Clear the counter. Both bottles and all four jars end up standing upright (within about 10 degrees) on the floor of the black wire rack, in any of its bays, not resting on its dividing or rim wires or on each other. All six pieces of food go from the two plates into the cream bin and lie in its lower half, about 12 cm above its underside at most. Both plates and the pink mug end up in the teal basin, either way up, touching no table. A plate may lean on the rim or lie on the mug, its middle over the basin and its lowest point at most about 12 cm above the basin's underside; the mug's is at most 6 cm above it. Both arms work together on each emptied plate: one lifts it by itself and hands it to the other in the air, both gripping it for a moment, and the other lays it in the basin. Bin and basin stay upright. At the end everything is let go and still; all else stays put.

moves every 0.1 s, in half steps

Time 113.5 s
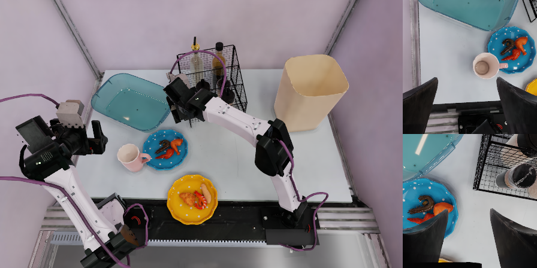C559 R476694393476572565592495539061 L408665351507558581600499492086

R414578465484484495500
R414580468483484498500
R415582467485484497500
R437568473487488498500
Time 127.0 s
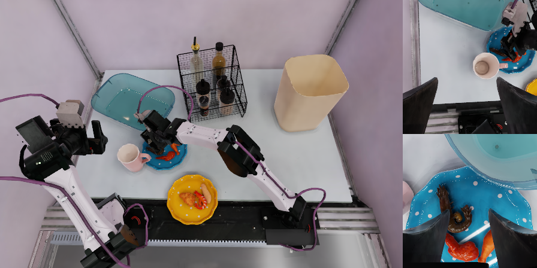C559 R444729379449577539564503577056 L408665351507558581600499492086

R520542482498494485500
R520542482498494485500
R520542482498494485460
R521542484497494486460
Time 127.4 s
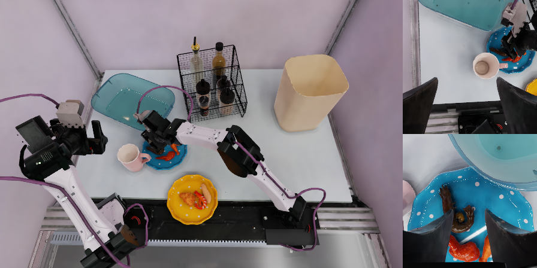C559 R443729378449577538562503578032 L408665351507558581600499492086

R524542485498496485460
R524532494498498488482
R523530492496500489487
R522530490494500489500
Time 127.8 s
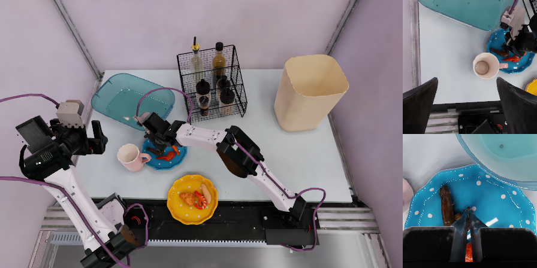C559 R443730378449576539561501579000 L408665351507558581600499492086

R522530490493500488500
R522528490494500489500
R522528490493500488500
R522528490493502488500
R522530490493502488500
R520528491494502489500
R520528491494502489500
R522528490494502489500
R522530490493502488500
R522528490493502488500
R522528490493502488500
R522528490494502489500
R520528491494502489500
R520528491494502489500
R522528490493502488500
R522528490493502488500
R522506490493502488500
R520482491494502489500
R520450491494502489540
R517420493495502491540
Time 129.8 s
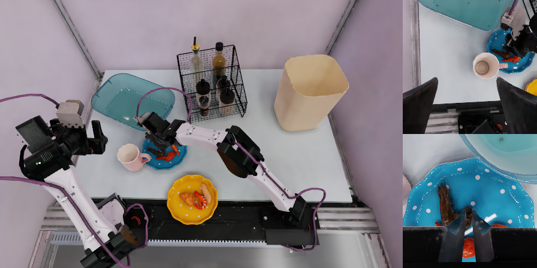C559 R446730377453580537561499579023 L408665351507558581600499492086

R510404497495502496540
R491388505501500506523
R482400512505500513519
R480422513506500515509
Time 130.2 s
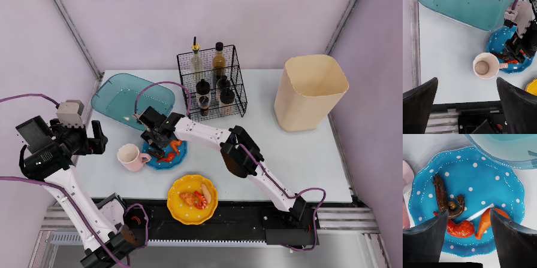C559 R449724375458584534561498579060 L408665351507558581600499492086

R480436513506502515500
R475434516508502518500
R469432519509502520500
R469436519509502520500
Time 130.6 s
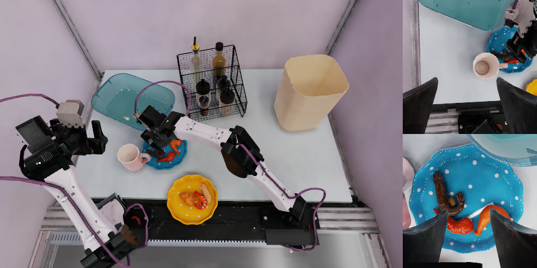C559 R449722375459584534561498579060 L408665351507558581600499492086

R474446514508502518500
R482462508505502513500
R487470505504500511500
R490472503503500510500
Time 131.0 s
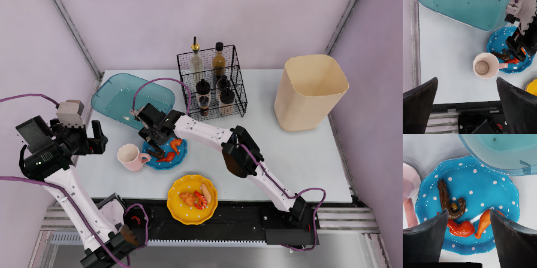C559 R447719376455582536561498579060 L408665351507558581600499492086

R492474502502500508500
R496478500
R499486498
R501494497
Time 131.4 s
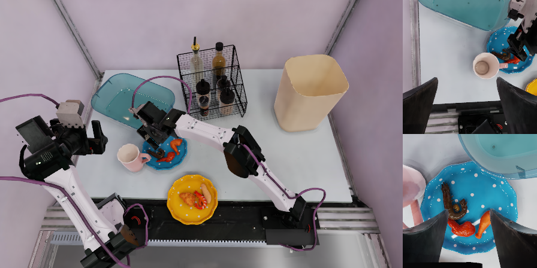C559 R446716377453580537560499580060 L408665351507558581600499492086

hold
R502506499
R502508499
R504508498
R502508499
R502508499
R503508501
R502506499
R502506499
R505510493498492496500
R509512491499484494500
R514516483498470492500
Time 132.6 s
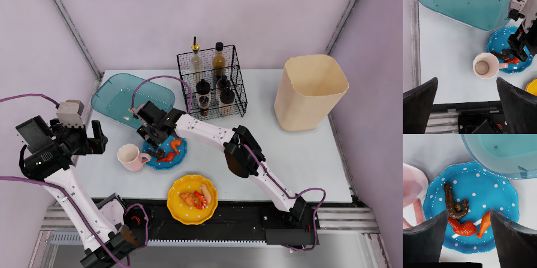C559 R446716376452580534559501581060 L408665351507558581600499492086

R518516479500458491500
R523514476499450489500
R522504478501446493500
R522498481501444493500
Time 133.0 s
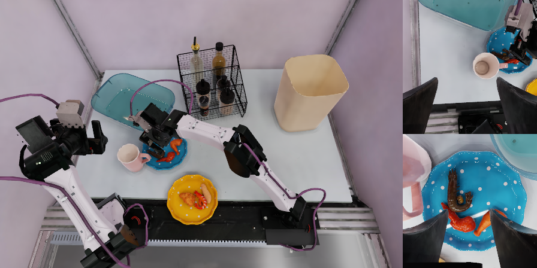C559 R447719372449583523541500591060 L408665351507558581600499492086

R526502477501442490500
R528508473500442488500
R531512469499440489500
R533512468498440488500
